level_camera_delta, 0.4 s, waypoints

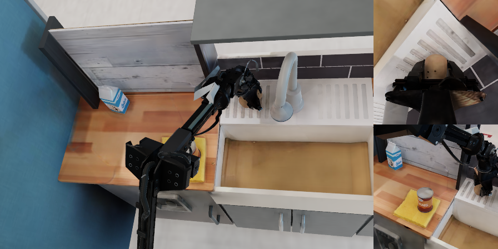R -43 771 438, 12 96 25, -59 -14 80, 33. Camera 797, -22 87 44, 97 24 0

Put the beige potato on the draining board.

R497501502501499499485
